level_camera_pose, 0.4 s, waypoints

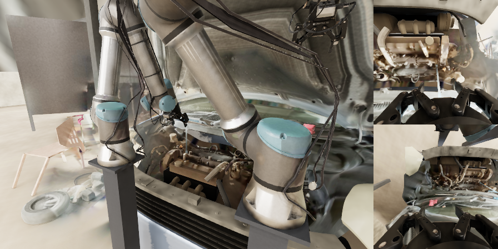R 465 -81 706, 24 88 41, -88 1 48, 88. L -43 308 1115, 25 86 44, -87 0 49, 88. Camera 346, 0 26 97, 100 0 0
R616480426524588541412501548088 L489577529525586544413500549088

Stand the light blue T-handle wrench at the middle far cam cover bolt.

L492583533529580552413500549072
